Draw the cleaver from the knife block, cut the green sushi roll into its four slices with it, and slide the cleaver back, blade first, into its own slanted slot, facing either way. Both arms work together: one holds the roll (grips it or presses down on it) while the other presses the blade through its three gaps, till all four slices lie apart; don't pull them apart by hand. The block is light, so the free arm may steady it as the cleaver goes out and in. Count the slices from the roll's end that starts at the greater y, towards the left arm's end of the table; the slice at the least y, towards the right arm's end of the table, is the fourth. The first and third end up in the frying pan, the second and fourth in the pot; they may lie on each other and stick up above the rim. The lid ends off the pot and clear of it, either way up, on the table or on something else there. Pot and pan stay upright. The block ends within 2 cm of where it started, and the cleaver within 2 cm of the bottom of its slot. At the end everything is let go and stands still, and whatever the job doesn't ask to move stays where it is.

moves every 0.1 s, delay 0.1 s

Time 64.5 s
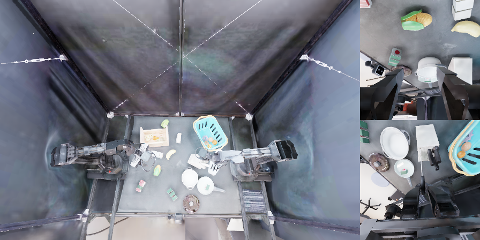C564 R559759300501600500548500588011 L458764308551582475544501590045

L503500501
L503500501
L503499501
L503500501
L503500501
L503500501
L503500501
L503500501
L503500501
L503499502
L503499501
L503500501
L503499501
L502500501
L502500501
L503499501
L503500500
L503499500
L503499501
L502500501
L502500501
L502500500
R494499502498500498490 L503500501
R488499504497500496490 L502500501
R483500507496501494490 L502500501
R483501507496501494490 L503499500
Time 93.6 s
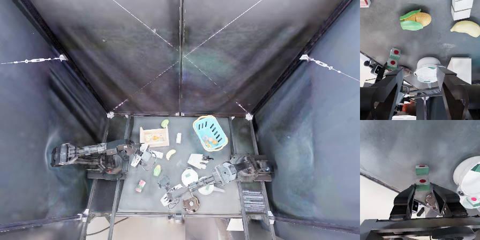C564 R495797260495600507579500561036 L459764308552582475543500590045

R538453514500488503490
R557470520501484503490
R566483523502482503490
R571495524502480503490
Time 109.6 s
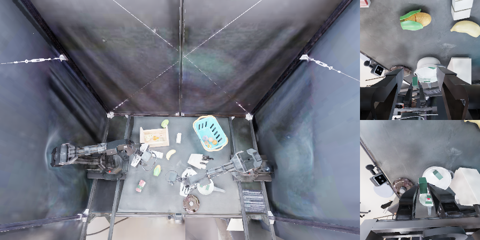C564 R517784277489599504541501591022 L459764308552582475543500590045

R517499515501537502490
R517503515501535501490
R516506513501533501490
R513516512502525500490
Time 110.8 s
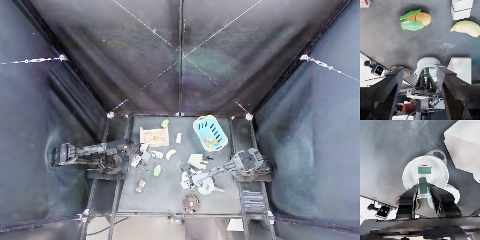C564 R524801283493599511587501550022 L459764308552582475543500590045

R502509503
R502505503
R502504503
R502504503
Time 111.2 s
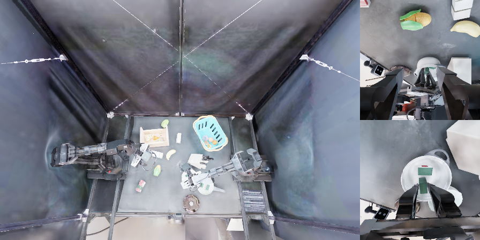C564 R524803283493599511587501550022 L459764308552582475543500590045

R502503502
R501502501
hold
hold
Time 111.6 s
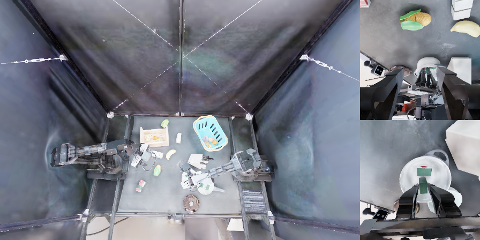C564 R525804283494599511587500550022 L459764308552582475543500590045

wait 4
R500500500501500500514
R500500500501500500508
R500499500501499500506
hold
hold
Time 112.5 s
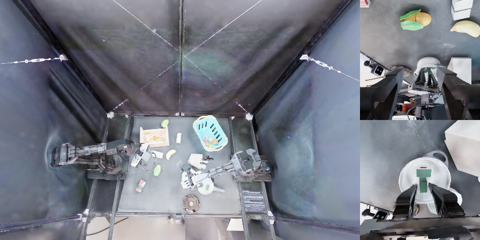C564 R525804284494599512587499549030 L459764308552582475543500590045

hold
R497486499499500501500
R493473499499500503500
R492457498498500504500
R492447497498500504500
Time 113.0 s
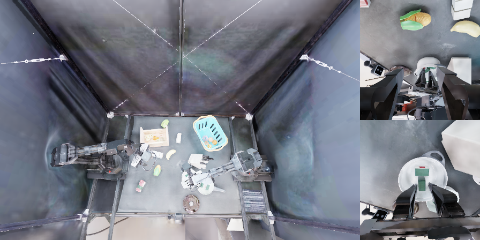C564 R525799284494599513587499549030 L459764308552582475543500590045

R498443493499500503500
R502442489499500503500
R510448484499499502500
R515454480499499501500
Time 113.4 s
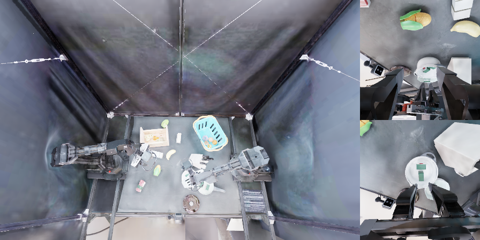C564 R527782282494599513587499549030 L459764308552582475543500590045

R510470484
R502482491
R498490496
R496491497498501502500
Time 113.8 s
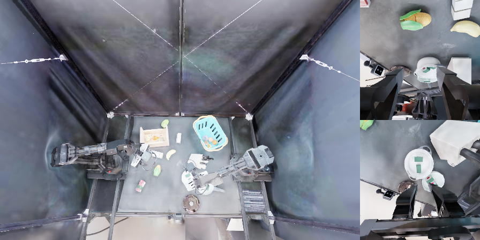C564 R530777279495599513587498550030 L459764308552582475543500590045

R496492496
R496492497
R496493497
R495493498
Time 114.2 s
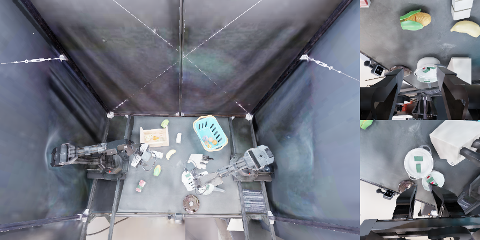C564 R531776279496599512587498549030 L459764308552582475543500590045

R495492498
R495493498
R495493498
R496493498
R495492498499500503500
R495493498
R495493498
R496493497
R495493498
R496493498
R495492497
R496493498
R496493497
R495493498
R496493498
R496493498
R496493498
R496493498
R496493498
R496493498
R497495498
R498497499
R499498499
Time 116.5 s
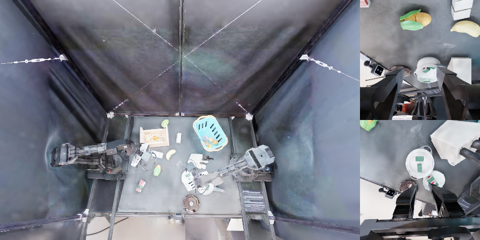C564 R530775279494599512587499549030 L459764308552582475543500590045

R499499499
hold
R499498499
hold
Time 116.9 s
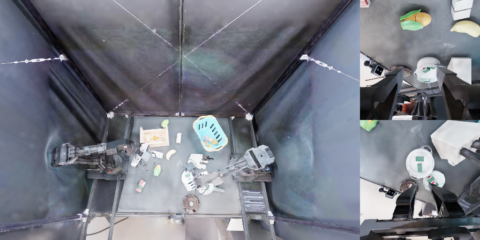C564 R530775279494599512587499549030 L459764308552582475543500590045

done
